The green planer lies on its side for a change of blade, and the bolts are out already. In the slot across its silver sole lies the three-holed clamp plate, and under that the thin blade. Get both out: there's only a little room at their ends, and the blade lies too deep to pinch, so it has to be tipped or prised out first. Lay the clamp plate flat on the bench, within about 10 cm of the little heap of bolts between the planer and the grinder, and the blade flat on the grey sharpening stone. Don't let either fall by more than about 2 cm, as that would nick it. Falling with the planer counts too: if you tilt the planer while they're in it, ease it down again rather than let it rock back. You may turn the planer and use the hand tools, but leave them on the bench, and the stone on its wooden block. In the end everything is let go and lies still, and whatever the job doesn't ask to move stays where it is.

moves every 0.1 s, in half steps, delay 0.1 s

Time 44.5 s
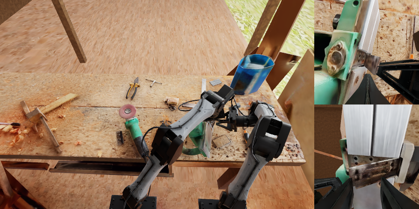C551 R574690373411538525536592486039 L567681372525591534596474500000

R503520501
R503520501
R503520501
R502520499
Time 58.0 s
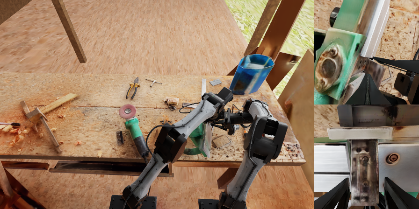C551 R570692375417550524469494405045 L569689374523592531596474508000

R502500499500500500493
R501500502502500499493
R501500502502500499493
R500500500500500500493
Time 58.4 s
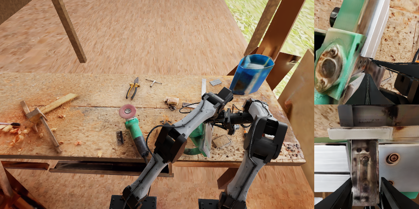C551 R570692375417550524469494405036 L569689374523592531596474508000

R499500498500500500493
R500500500500500500493
R502500499500500500493
R502500499500500500495
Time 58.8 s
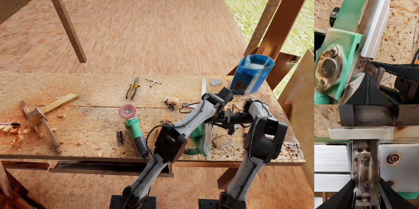C551 R570692375417550524469495405031 L569689374523592531596474508000

R500500500500498500495
R500500500500498500506
hold
hold
hold
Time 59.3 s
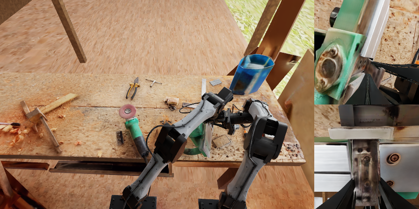C551 R570692375417550524469495405031 L569689374523592531596474508000

L494484494
L486468490
L467448478504506500500
R502502503 L453428470512512497500
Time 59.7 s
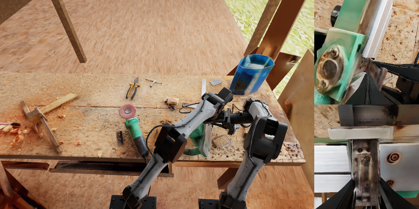C551 R570692375417550524470495405031 L567689372521594529597476508000

R501504502 L463426478515512493500
R498492501 L453426478517516497500
R497478502 L447440476518520498500
R498476504 L446456477514518500500
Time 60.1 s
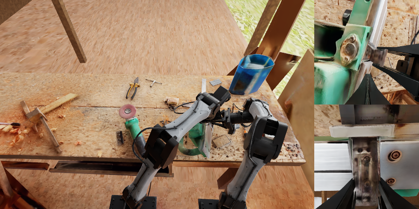C551 R570690375417550524470494405031 L560679367526590534596472500000

R508472505507500493500 L446446477518520498500
R514470503511496488500 L444440474520524497500
R515468502513496487500 L448448474516522499500
R527472502524492478500 L470460486512516500500
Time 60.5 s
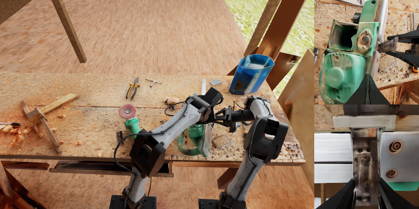C551 R571687376418552523471497404031 L551671362530587539595472489000

R542476502534490472500 L490480495507512500500
R556474503542486465500 L499498498503508501500
R560474502544484461500
R562480501543482459500 L500496500
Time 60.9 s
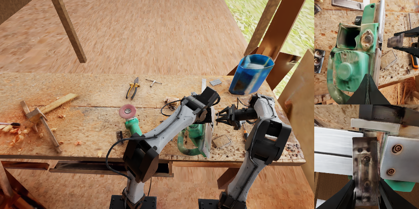C551 R578686376424559527478516404031 L549669362531586541595473485000

R563482498542480457500 L500494500
R566484499541478456500 L499494498
R568486500538476455500 L499494498
R572486498537472453500 L499496498
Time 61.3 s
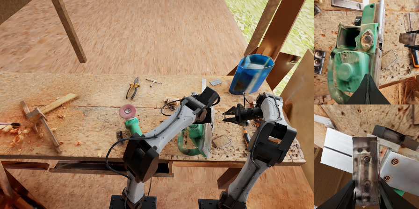C551 R586685376431566531490533406031 L549669362531586541595473484000

R573490497532470454500 L500494500
R574498494527468452500
R576506493522468453500
R576516493518468453500
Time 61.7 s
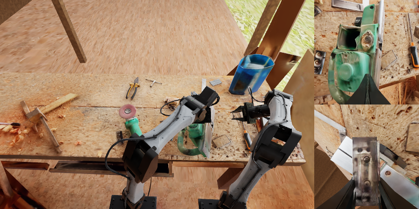C551 R597682376443575534512549413031 L549669362532586541595473484000

R577526492515468455500
R579528491514468454500
R579526491512468455500
R579522491512468455500
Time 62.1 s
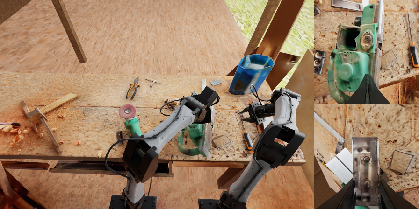C551 R609684375456584533538550422031 L549669362532586541595472484000

R580522492514468454500
R581522494514468454500
R583520493514468454500
R583520493512468455500
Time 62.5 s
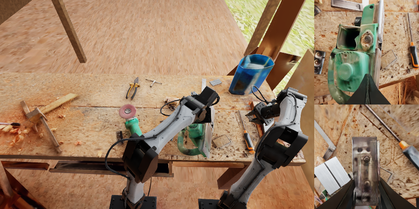C551 R620685375470589535560546434031 L549669362532586541595472484000

R583520493511468453500
R582522491509468454500
R581526490507468455500
R580534485501466457500
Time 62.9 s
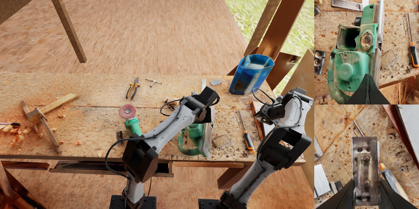C551 R631686376484590540576537447031 L549669362532586541595472484000

R579542483498466459500
R575554484491466463500
R570556487489468467500
R562550490489472471500
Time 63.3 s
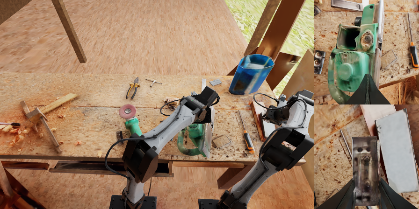C551 R641691374494592538589522461031 L549669362532586541595472484000

R547526496493482478500
R543516497494486480500
R540514501496488482500
R539520499494490483500
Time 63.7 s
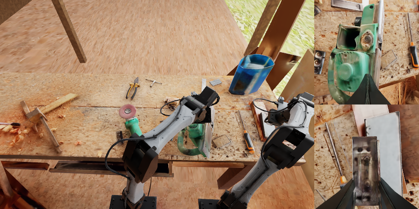C551 R647694374499594535595512471031 L549669362532586541595472484000

R538522497493492485500
R536520497494494487500
R536518497495494489500
R533516496495494489500
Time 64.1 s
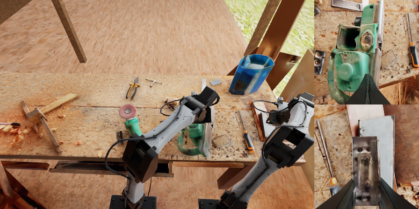C551 R650696374502594533597507475031 L549669362532585541595472484000

R533518496495494489500
R528516496496496490500
R522512498497500492500
R520510497499502494500
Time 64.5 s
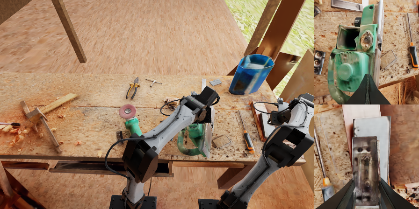C551 R652697374503595532597504478031 L549669362532585541595472484000

R518508498499502494500
R515508498
R515508498
R511508495
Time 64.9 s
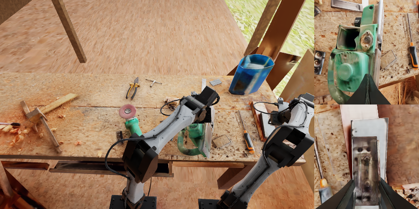C551 R653697374505594533597502478031 L549669362532585541595472484000

R507508496
R503506498
R500504500
R499504498
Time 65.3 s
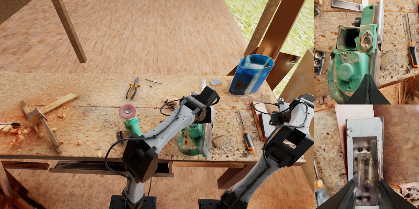C551 R654698374506595532597501477031 L549669362532585541595472484000

hold
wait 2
R496508498
R495514496
R493516493
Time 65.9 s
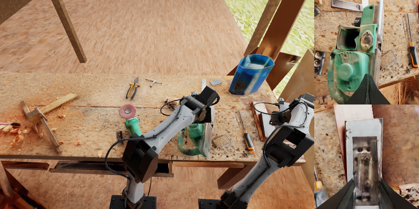C551 R655699374507594533597501477031 L549669362532585541595472484000

R488516489
R489514490
R488512489
R491506489
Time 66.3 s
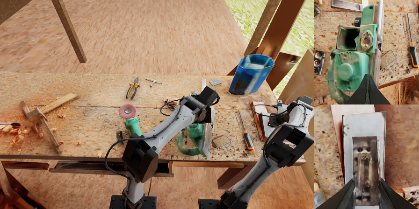C551 R654703374506595531597502477031 L549669362532585541595472484000

R493502493
R493502493
R493500493
R500500500
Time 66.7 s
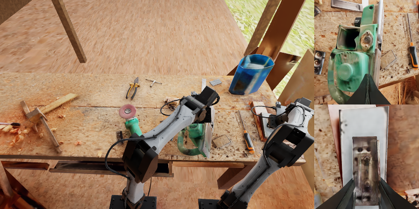C551 R654705374507594532597501477031 L549669362532585541595472484000

hold
hold
hold
R500500500500500500515
R500500500500500500515
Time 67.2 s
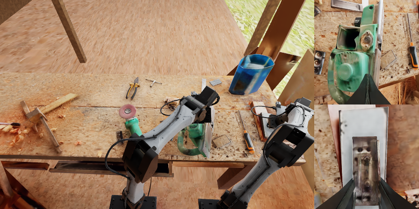C551 R654705374507594532597501477037 L549669362532585541595472484000

R500500500500500500509
hold
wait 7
R500484500
R500470500
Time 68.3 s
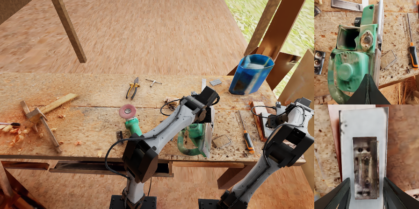C551 R654704374506595532597501477046 L549669362532585541595472484000

R499442487
R497424476
R493404459
R493374455509500492500
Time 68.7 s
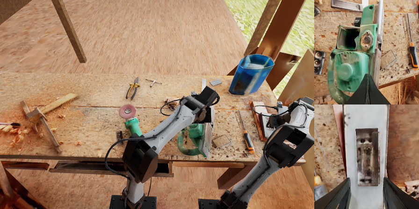C551 R652699367501596526597505476046 L549669362532585541595472484000

R497382473513498487500
R501408494515498486500
R498446504511498491500
R495468503505498497500
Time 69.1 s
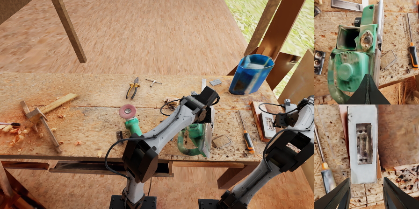C551 R653690365506595530597502476046 L549669362532585541595472484000

R494470501505498497500
R495470503507498496500
R495474503505498497500
R495476503505498497500
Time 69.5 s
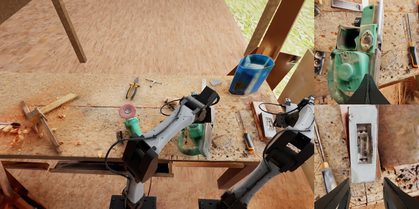C551 R653688365506595531597501477046 L549669362532585541595472484000

R495484503
R495492503
R497498502
hold
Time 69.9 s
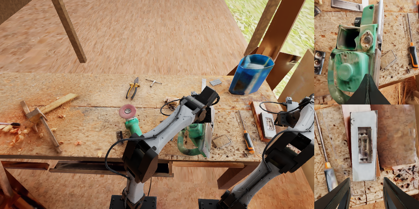C551 R652685365507594532597500477046 L549669362532585541595472484000

R498504501
R500504500
R500504500
R500504500
R500504500
R500504500
R500504500
hold
R500504500
R500504500
R500504500
R500504500
R502504499
R502504499 L500500500500500500540
L500502500500500500540
L500502500500500500529
L500502500500500500506
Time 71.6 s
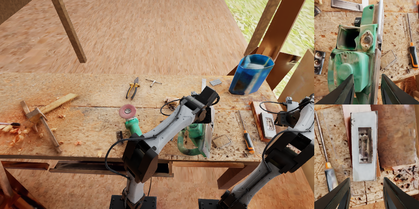C551 R652685365507594532597501477046 L549668362532585541595472484042

L500502500
L499502498
L499502498
L499502498
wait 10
